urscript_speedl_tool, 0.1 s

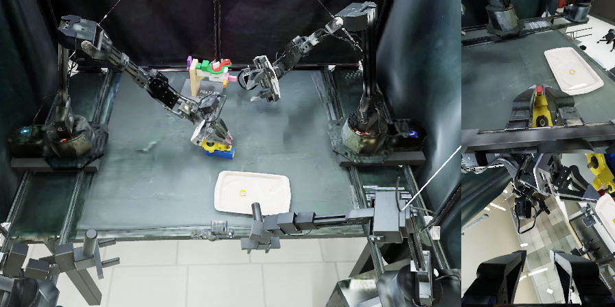R 71 817 943, -60 -6 -80, 37 86 -34, 31. L -8 935 860, 82 50 -27, -31 0 -95, 12. Camera 1017, 0 76 65, 100 0 0

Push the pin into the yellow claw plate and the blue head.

speedl(in_tool([0.000, 0.000, 0.000, 0.00, 0.00, 0.00]), a=5) # right
rq_move(120) # right
speedl(in_tool([-0.013, -0.004, 0.004, 0.00, 0.00, 0.00]), a=5) # left
rq_move(255) # left
